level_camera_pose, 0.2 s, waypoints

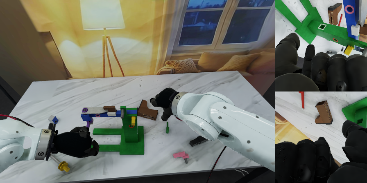R 92 457 366, -25 96 9, 27 16 -95, 41, tips 6 -118 207, 22 -159 205, -1 -111 118, 8 -116 107, 22 -114 97. L -186 511 258, 1 93 37, 99 -7 16, 22, tips -11 140 197, -2 159 188, -10 125 107, -2 127 93, 8 125 80. Camera 704, -1 70 72, 100 2 0
R523614341475596509527516405041t500500500i500500500m500500500r500500500l500500500 L454628314501593537599493516022t500500500i500500500m500500500r500500500l500500500

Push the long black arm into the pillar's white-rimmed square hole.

R535622344477597508527515405043t501499500i500501500 L454628314501593537599493516024t501501500i500499500
